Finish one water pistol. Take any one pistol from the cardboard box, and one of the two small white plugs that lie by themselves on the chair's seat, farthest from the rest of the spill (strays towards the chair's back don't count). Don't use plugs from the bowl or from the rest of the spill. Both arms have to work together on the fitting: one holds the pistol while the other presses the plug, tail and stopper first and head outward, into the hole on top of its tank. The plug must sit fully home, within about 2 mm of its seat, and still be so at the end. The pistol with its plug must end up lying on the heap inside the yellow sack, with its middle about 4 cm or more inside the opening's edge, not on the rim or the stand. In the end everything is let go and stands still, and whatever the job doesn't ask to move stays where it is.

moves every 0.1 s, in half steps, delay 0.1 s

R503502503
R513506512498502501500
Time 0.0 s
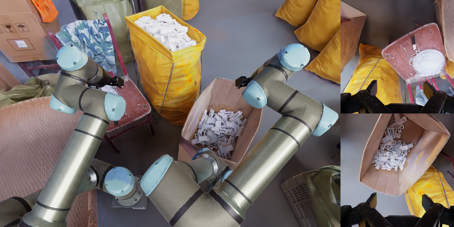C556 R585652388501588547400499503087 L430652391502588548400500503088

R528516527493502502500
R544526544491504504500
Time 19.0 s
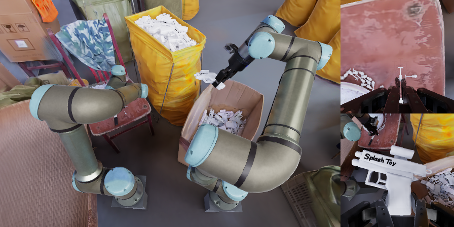C556 R553657397456590497569535563047 L415745429487599494538500408005

hold
hold
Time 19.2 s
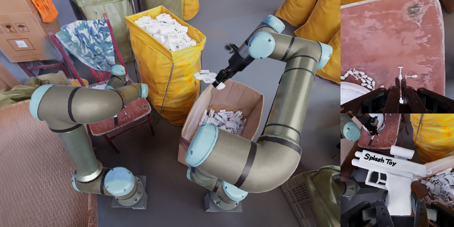C556 R553657397456590497569535563047 L415745429487599494538500408005

hold
L518488511503506497495
L566458539508524492495
L640410577516550486495
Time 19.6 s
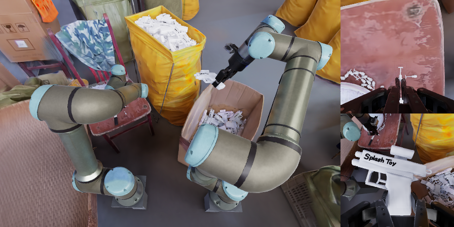C556 R553657397456590497569535563047 L417744430488599495536500407005

L717358599526574480495
L662392567519554485495
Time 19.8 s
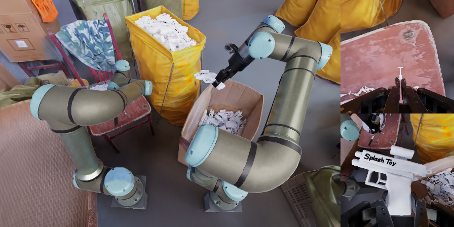C556 R553657397456590497569535563047 L430735438492600503520504402005

L697366554524566482495
L742330535529580479495
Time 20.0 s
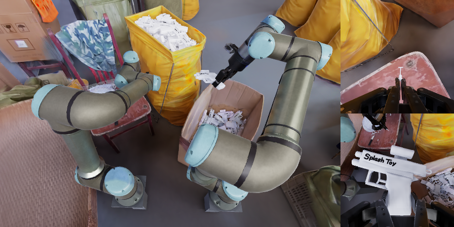C556 R553657397456590497569535563047 L447724444499599510501510401005

L720346529528572481495
L721334496528574481495
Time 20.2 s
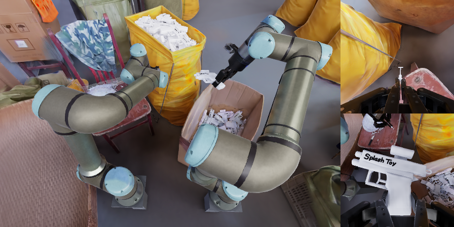C556 R553657397456590497569535563047 L470708448510598519477521405005

L735312465533582480495
L711328466530572483495
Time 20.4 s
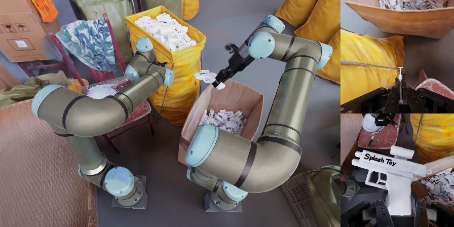C556 R553657397456590497569535563047 L487695447519595523460529413005

L681342441530564483495
L662348427527562485495
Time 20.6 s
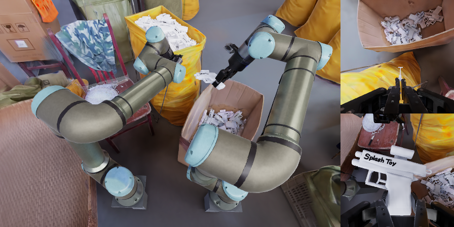C556 R553657397456590497569535563047 L507679443530591527443540429005

L646362433525556486495
L599398443517540490495
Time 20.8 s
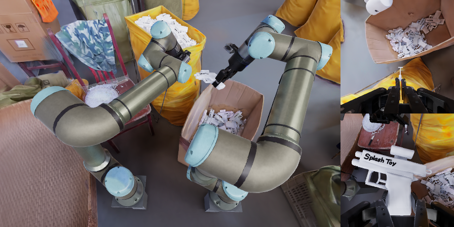C556 R553657397456590497569535563047 L522664436541587528432549446005

L559438461512524493495
L552444465510520493495
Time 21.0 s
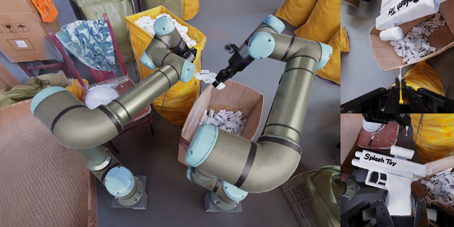C556 R553657397456590497569535563047 L529657432545585527428553455005

L511486491
hold
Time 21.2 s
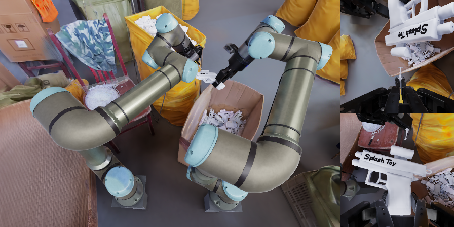C556 R553657397456590497569535563047 L533653429548583527427556460005

hold
hold
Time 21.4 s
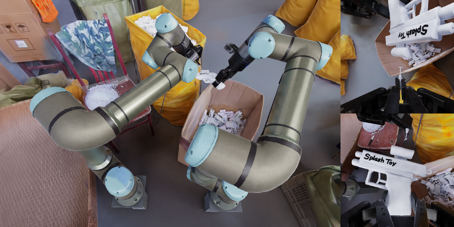C556 R553657397456590497569535563047 L533653429549583527427556460005

L504500495493504496495
L507500490487508494495
L508502486487506494495
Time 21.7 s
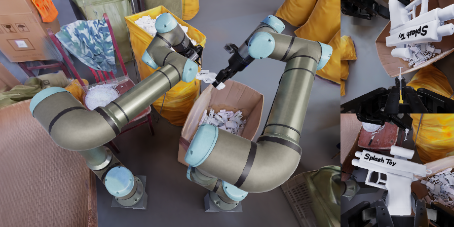C556 R553657397456590497569535563047 L534653428550583525427556460005

L511502484494502498495
L507502490
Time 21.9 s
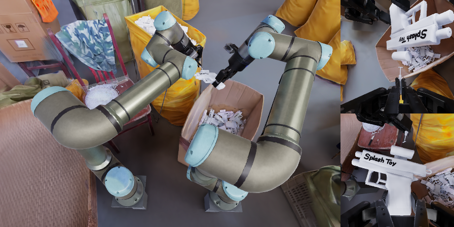C556 R553657397456590497569535563047 L534653427552583521427555459005

L507498490
L505500489
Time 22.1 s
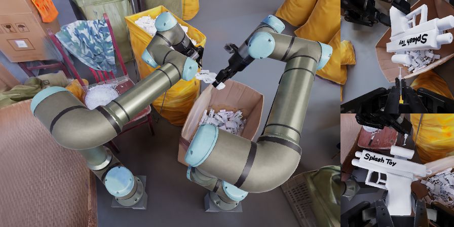C556 R553657397456590497569535563047 L535653426552583521427555459005

L506500487
L506500487
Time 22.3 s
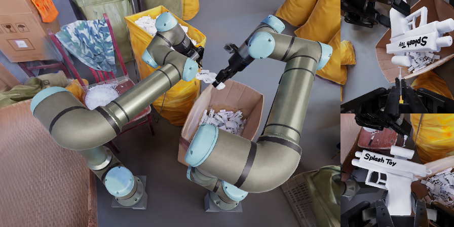C556 R553657397456590497569535563047 L535653425552583521427555459005

L505500489
L507500490
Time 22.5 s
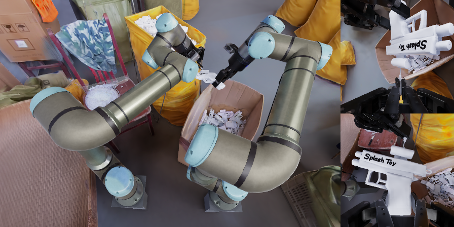C556 R553657397456590497569535563047 L536653424552583521427555459005

L507500491
L504498493
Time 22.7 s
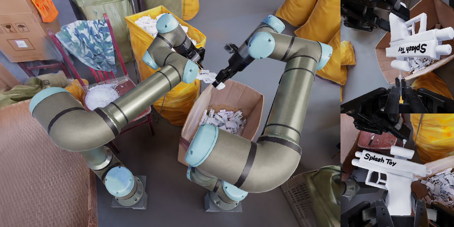C556 R553657397456590497569535563047 L536653423552583521427555459005

L504500493
L504500493
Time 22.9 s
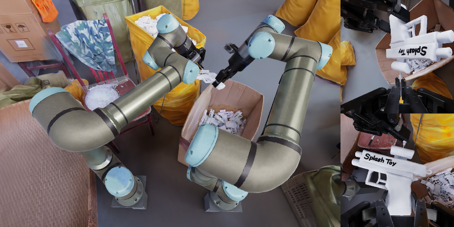C556 R553657397456590497569535563047 L537653423552583521427555459005

L504500493
L502498494
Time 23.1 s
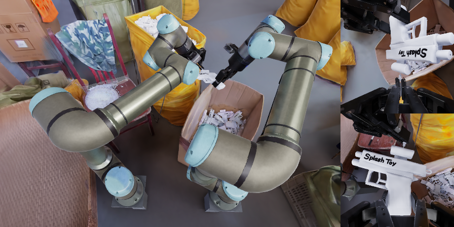C556 R553657397456590497569535563047 L537653422552583521427555459005

L502500494
L502500494
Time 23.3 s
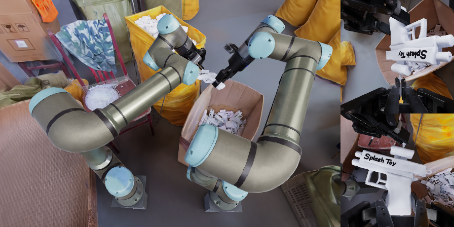C556 R553657397456590497569535563047 L537653422552583521427555459005

L504500495
L503500497
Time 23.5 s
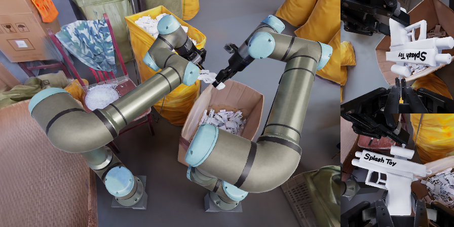C556 R553657397456590497569535563047 L538653421552583521427555459005

L504500495
L504500495
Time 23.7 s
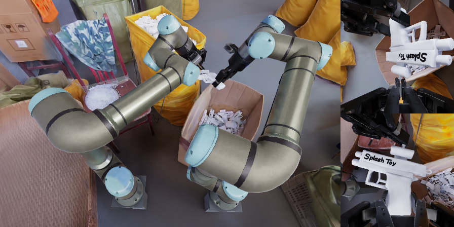C556 R553657397456590497569535563047 L538653421552583521427555459005

L504500493
L502500494
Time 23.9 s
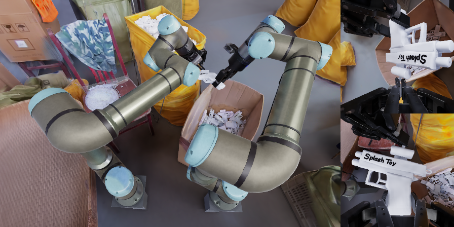C556 R553657397456590497569535563047 L538653420552583521427555459005

L502500494
L501500496
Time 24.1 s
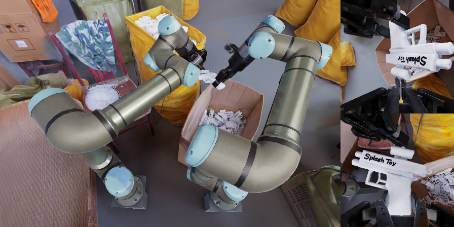C556 R553657397456590497569535563047 L538653420552583521427555459005

hold
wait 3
L501500498500500500519
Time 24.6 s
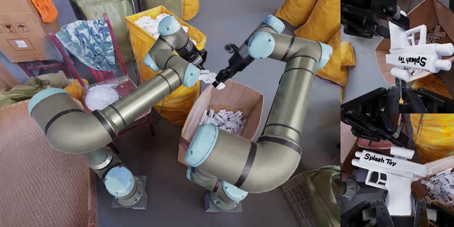C556 R553657397456590497569536563047 L538653420552583521427555459005

L500498500500500500519
L495494505500500500519
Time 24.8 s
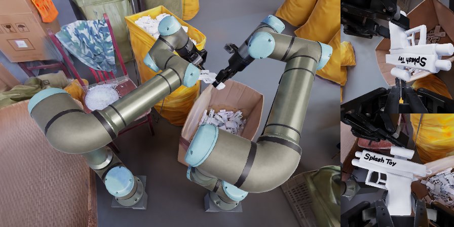C556 R553657397456590497569535563047 L538653420552583521427555459010

L489492509500500500509
L482484512
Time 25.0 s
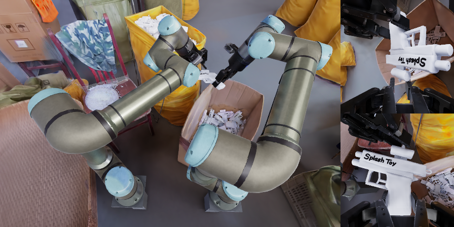C556 R553657397456590497569535563047 L538653420552583521427555459024

L481482509
L479478509
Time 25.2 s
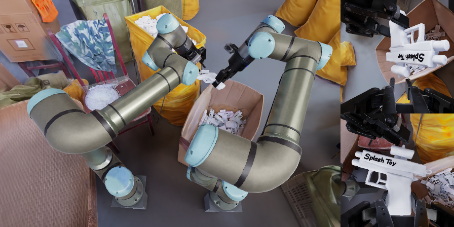C556 R553657397456590497569535563047 L536651421552583521427555459024

L479476507
L486482504
